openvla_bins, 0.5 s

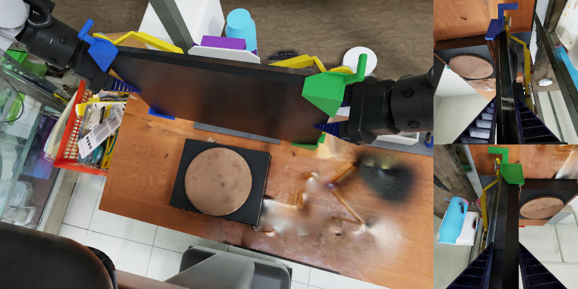R 212 -56 602, -47 4 88, -20 97 -15, 38. L -186 -142 704, 70 33 64, 31 -94 15, 27. Camera 854, -20 -25 -95

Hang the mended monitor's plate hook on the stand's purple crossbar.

132 132 146 128 128 128 0 132 132 146 128 128 128 0
